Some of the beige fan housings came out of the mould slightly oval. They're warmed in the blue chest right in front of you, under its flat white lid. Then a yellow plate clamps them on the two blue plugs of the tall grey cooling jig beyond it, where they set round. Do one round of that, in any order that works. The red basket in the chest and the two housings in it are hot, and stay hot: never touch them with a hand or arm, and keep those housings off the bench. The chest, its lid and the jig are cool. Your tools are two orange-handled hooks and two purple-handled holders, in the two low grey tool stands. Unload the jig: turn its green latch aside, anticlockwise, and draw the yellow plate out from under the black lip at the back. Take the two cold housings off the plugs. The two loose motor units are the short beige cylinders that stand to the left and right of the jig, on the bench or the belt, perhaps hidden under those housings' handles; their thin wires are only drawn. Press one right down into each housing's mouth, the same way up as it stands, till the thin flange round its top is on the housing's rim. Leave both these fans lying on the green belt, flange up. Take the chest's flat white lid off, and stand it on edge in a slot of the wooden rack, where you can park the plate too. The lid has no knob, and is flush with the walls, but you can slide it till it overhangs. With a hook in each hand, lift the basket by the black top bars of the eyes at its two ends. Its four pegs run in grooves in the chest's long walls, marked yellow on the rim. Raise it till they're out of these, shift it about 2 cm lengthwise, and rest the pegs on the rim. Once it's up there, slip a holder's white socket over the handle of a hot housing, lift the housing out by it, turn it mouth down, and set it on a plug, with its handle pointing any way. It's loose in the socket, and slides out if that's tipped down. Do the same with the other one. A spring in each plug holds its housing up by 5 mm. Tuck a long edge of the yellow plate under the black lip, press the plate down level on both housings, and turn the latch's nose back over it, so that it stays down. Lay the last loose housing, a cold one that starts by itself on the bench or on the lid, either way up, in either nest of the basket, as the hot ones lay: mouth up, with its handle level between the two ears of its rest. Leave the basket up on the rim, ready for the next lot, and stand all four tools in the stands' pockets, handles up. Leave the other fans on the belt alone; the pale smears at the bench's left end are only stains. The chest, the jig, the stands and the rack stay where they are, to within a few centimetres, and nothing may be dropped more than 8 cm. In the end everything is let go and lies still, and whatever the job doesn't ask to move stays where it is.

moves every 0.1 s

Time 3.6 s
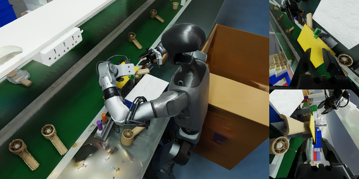C548 R505662448420508440485401507032e575655452 L489655413529579555510554417030e489637345

R500498502 L505498513493514519500e496478520
R500498502e504495502 L505497511493514519500e498475518
R500497501e505494503 L506498509493515518500
L508499509493515517500
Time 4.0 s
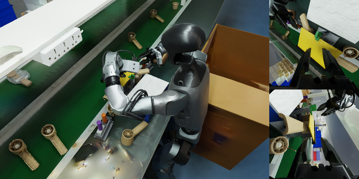C548 R505661448420507441486401507032e575653453 L492656417521588543484546413030e489631352

L508496507493516517500
L507493506493516517500
L509491503491516516500e505473517
L510490501490514515500e506470516
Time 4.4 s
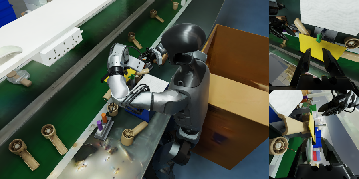C548 R505661448420507441486401508032e575653453 L495654419510595531459532415030e489626360

L508494499492509509500
Re504493503 L508496499491506505500
Re504492503 L507492498491505505500
L508490499491505505500
